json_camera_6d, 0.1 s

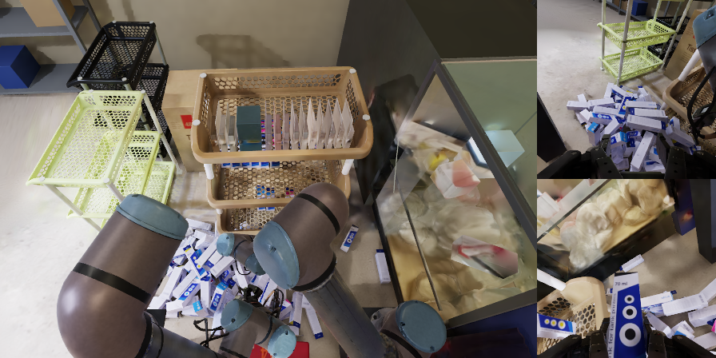R 68 274 1206, 68 19 71, -23 97 -4, 41. L -110 400 1019, -47 -2 88, 60 -74 31, 60. Camera 1028, -1 -56 -83
{"right": {"position": [0.068, 0.274, 1.206], "rotation": [0.695, 0.138, -0.705, -0.234, 0.971, -0.041], "gripper": 0.041}, "left": {"position": [-0.110, 0.400, 1.019], "rotation": [-0.642, -0.678, -0.358, 0.605, -0.735, 0.306], "gripper": 0.060}}

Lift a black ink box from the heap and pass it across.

{"right": {"position": [0.026, 0.244, 1.132], "rotation": [0.616, 0.271, -0.740, -0.316, 0.945, 0.083], "gripper": 0.001}, "left": {"position": [-0.110, 0.400, 1.019], "rotation": [-0.642, -0.677, -0.358, 0.605, -0.735, 0.306], "gripper": 0.059}}
